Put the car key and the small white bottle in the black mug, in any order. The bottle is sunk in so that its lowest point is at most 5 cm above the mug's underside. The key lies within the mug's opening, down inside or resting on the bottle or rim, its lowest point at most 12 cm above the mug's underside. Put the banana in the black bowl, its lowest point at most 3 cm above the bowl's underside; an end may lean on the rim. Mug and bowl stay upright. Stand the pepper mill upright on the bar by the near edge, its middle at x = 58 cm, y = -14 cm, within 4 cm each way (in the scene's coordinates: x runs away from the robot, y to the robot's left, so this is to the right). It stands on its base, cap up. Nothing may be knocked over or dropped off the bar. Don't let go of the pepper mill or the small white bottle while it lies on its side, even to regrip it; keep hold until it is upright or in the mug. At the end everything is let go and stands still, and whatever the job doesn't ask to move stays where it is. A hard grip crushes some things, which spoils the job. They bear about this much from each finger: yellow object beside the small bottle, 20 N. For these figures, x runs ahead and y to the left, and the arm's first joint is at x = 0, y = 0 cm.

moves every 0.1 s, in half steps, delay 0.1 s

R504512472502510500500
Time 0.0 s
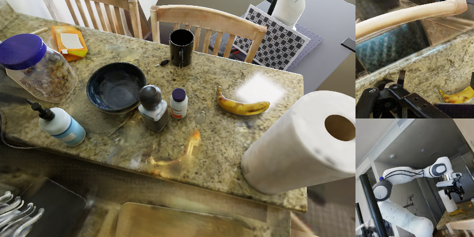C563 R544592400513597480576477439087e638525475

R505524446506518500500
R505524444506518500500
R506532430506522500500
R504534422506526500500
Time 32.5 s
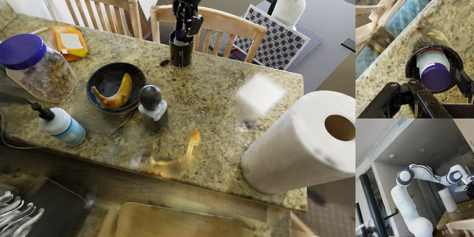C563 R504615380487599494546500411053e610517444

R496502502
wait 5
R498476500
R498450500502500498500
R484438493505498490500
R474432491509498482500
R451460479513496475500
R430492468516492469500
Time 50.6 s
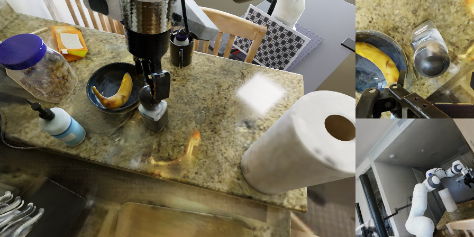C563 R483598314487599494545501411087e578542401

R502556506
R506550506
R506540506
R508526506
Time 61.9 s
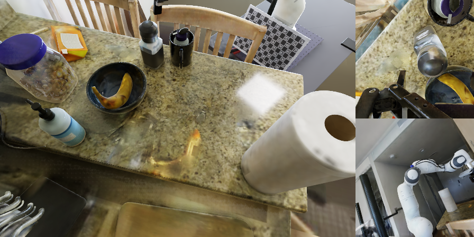C563 R482589379486599493545500411087e599519436

R498508498
R496506498
R494502498
R494498498
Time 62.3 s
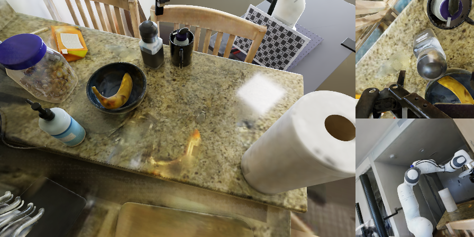C563 R482591379488599494545500411087e599519436

R494494498
R496492498
R496494498
R498496500
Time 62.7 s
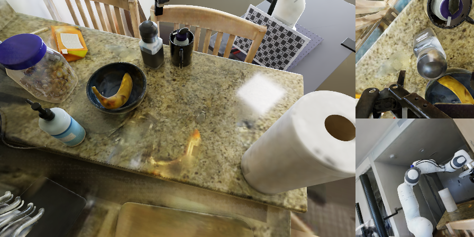C563 R482590379487599494545500411087e598520435

hold
hold
hold
hold
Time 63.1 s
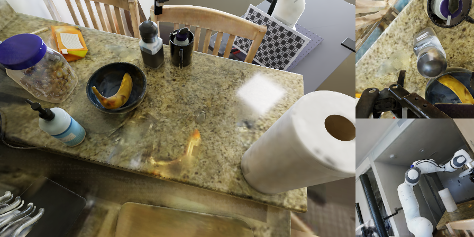C563 R482590378487599494545500411087e598520435

hold
hold
hold
hold
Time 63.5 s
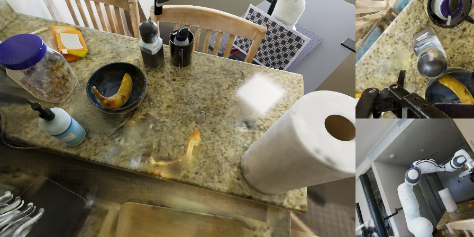C563 R482590379487599494545500411087e598520435

hold
hold
hold
hold
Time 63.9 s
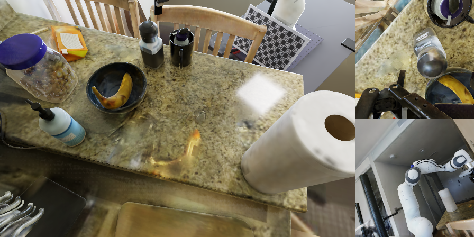C563 R482590379487599494545500411087e598520435

hold
hold
hold
hold
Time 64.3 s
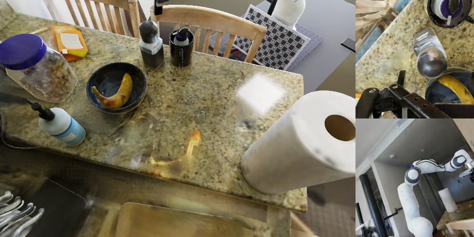C563 R482590379487599494545500411087e598520435

done
